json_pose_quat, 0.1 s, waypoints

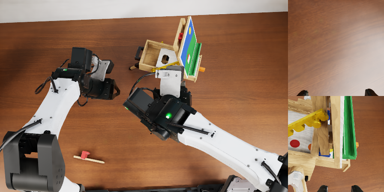R 314 -89 248, 78 -42 -47, -29 -90 32, 19. L 357 128 109, 18 -47 -87, -25 -87 42, 41. Camera 27 32 896, 37 -2 -93, -5 -100 0
{"right": {"position": [0.314, -0.089, 0.248], "rotation": [0.215, 0.856, -0.054, 0.466], "gripper": 0.019}, "left": {"position": [0.357, 0.128, 0.109], "rotation": [0.232, 0.961, -0.101, 0.117], "gripper": 0.041}}

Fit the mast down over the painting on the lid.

{"right": {"position": [0.315, -0.089, 0.247], "rotation": [0.216, 0.857, -0.054, 0.465], "gripper": 0.018}, "left": {"position": [0.339, 0.146, 0.095], "rotation": [0.175, 0.979, -0.093, 0.050], "gripper": 0.042}}
